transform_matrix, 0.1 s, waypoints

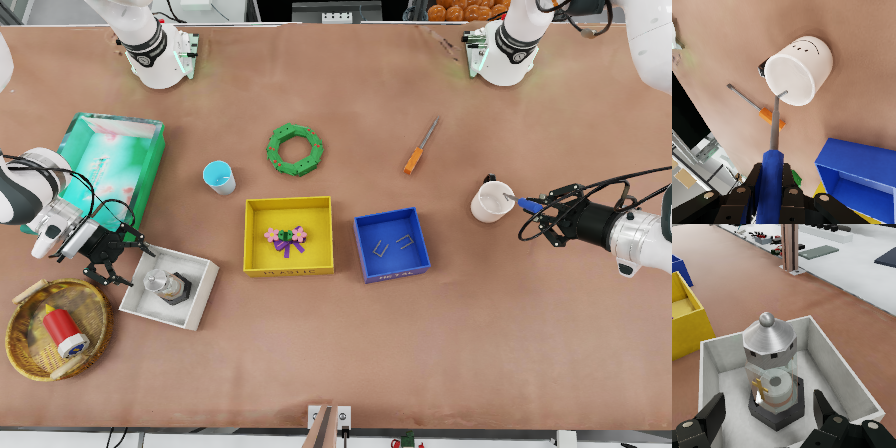R 655 -440 105, 42 72 -55, 85 -52 -3, 78. L 544 439 233, -54 -52 -66, 83 -19 -52, 20. Camera 860 33 1039, -32 -1 -95, 0 100 -1
right matrix: 0.309 0.851 0.424 0.655 0.458 -0.524 0.718 -0.440 0.834 -0.028 -0.552 0.105; gripper: 0.078
left matrix: -0.144 0.830 -0.539 0.544 0.832 -0.194 -0.519 0.439 -0.535 -0.523 -0.663 0.233; gripper: 0.020

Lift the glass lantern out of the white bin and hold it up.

right matrix: 0.288 0.845 0.451 0.659 0.450 -0.535 0.715 -0.437 0.845 -0.003 -0.534 0.109
left matrix: -0.153 0.831 -0.534 0.543 0.827 -0.188 -0.530 0.440 -0.541 -0.523 -0.659 0.232; gripper: 0.000
